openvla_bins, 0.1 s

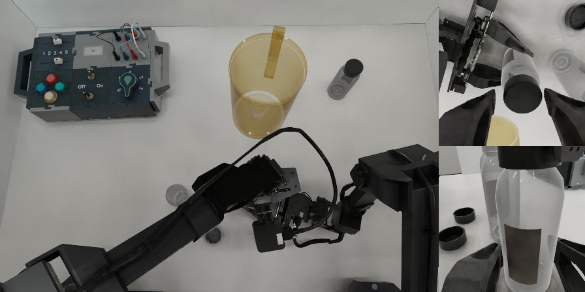R 71 121 788, -94 -23 25, 28 -93 22, 45. L 72 97 695, 5 25 97, -99 16 1, 53. Camera 835, -4 -26 -96

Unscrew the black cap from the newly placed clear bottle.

128 128 128 128 128 128 131 128 128 128 128 128 128 105
